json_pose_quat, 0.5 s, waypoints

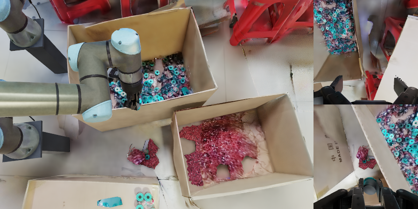R 513 -196 526, -3 -33 -94, 38 87 -32, 24. L 377 318 825, 49 -2 -87, 3 100 0, 88. Camera 571 -405 1304, 3 25 -97, 99 -12 0
{"right": {"position": [0.513, -0.196, 0.526], "rotation": [0.016, 0.196, 0.966, -0.167], "gripper": 0.024}, "left": {"position": [0.377, 0.318, 0.825], "rotation": [0.251, 0.013, 0.968, -0.005], "gripper": 0.088}}

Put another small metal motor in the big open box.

{"right": {"position": [0.493, -0.089, 0.608], "rotation": [0.046, 0.195, 0.962, -0.183], "gripper": 0.000}}
